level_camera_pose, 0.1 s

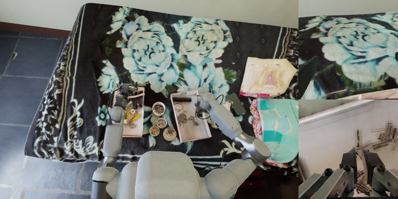R 339 1269 410, -1 100 0, -8 0 -100, 12. L -135 1139 627, 20 29 94, 98 1 -21, 100. Camera 1329, 0 92 39, 100 0 0
R585817352499600500492500400012 L466785407520529594598501479100

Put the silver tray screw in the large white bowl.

R586823352499600500493500400012
